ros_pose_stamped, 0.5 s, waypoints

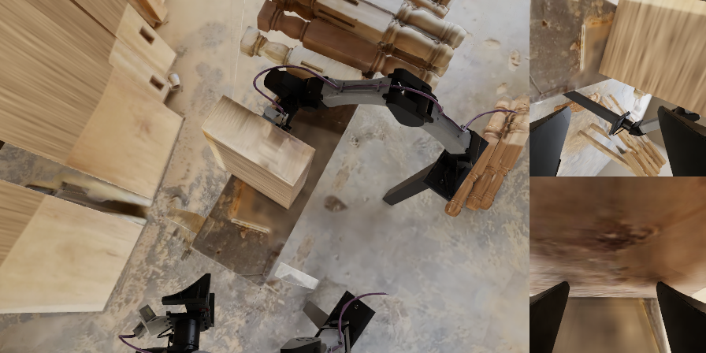R 470 23 71, -8 96 -26, 100 8 1, 87. L 348 413 207, 53 -66 -54, 34 -42 84, 86. Camera 271 290 1239, 12 -17 -98, -80 -60 0
right_pose: {position: {x: 0.4696, y: 0.0227, z: 0.0711}, orientation: {x: -0.536, y: -0.586, z: -0.414, w: 0.445}}
right_gripper: {position: 0.0869}
left_pose: {position: {x: 0.3480, y: 0.4134, z: 0.2071}, orientation: {x: 0.827, y: 0.291, z: 0.160, w: 0.454}}
left_gripper: {position: 0.0865}

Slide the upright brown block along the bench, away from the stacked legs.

right_pose: {position: {x: 0.4465, y: 0.0494, z: 0.0739}, orientation: {x: -0.490, y: -0.609, z: -0.409, w: 0.472}}
right_gripper: {position: 0.0870}
left_pose: {position: {x: 0.3480, y: 0.4135, z: 0.2072}, orientation: {x: 0.827, y: 0.291, z: 0.160, w: 0.453}}
left_gripper: {position: 0.0870}
